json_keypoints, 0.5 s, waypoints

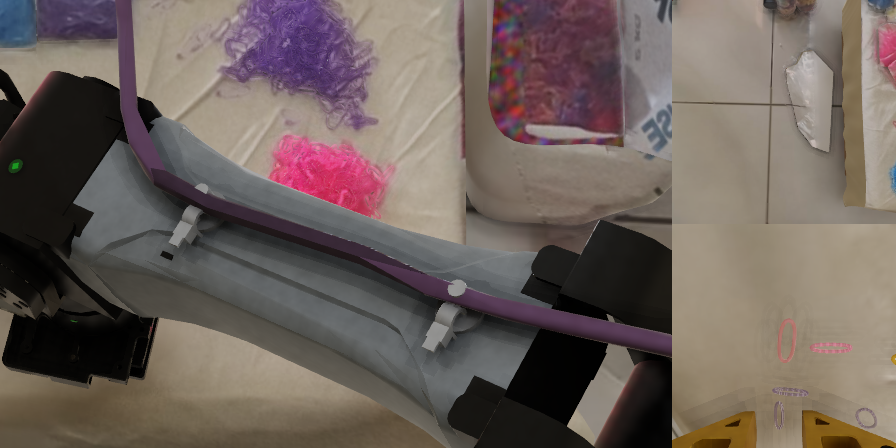R 204 23 17, -1 -4 -100, 98 -22 0, 14. L 270 351 306, 48 1 -88, -1 -100 -2, 93. Camera 54 2 790, 25 -13 -96, -1 -99 13
{"right": {"points": [204.7, 27.4, 136.5, 186.8, 26.5, 16.6, 220.3, 18.9, 16.6]}, "left": {"points": [212.2, 350.4, 411.8, 268.8, 295.0, 305.4, 270.2, 408.0, 307.3]}}

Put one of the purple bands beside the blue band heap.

{"right": {"points": [205.9, 27.9, 112.8, 184.2, 20.8, -6.2, 217.3, 13.3, -7.0]}}
